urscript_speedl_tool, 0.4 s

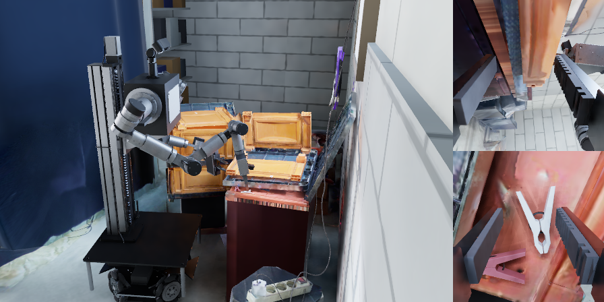R 96 806 1719, 21 98 1, 7 0 -100, 37. L -2 814 1984, 58 -3 -82, -8 -100 -2, 42. Camera 840, 0 34 94, 100 0 0

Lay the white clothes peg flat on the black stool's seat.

speedl(in_tool([0.000, -0.001, 0.041, 0.00, 0.00, 0.00]), a=5) # right
rq_move(154) # right
speedl(in_tool([0.000, 0.000, 0.000, 0.00, 0.00, 0.00]), a=5) # left
rq_move(138) # left
